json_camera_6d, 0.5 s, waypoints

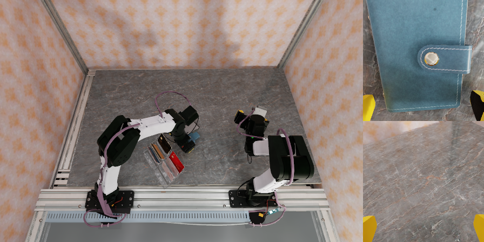R 341 -25 1022, 22 -57 79, 95 32 -4, 93. L 0 95 1005, 12 41 90, 63 67 -39, 93. Camera 943, 0 -50 -86
{"right": {"position": [0.341, -0.025, 1.022], "rotation": [0.230, -0.760, -0.608, 0.947, 0.319, -0.040], "gripper": 0.093}, "left": {"position": [0.000, 0.095, 1.005], "rotation": [0.769, -0.614, 0.179, 0.628, 0.674, -0.389], "gripper": 0.093}}

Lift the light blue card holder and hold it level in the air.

{"right": {"position": [0.341, -0.025, 1.022], "rotation": [0.230, -0.760, -0.608, 0.947, 0.319, -0.040], "gripper": 0.093}, "left": {"position": [-0.001, 0.101, 1.015], "rotation": [0.757, -0.628, 0.179, 0.642, 0.664, -0.383], "gripper": 0.093}}
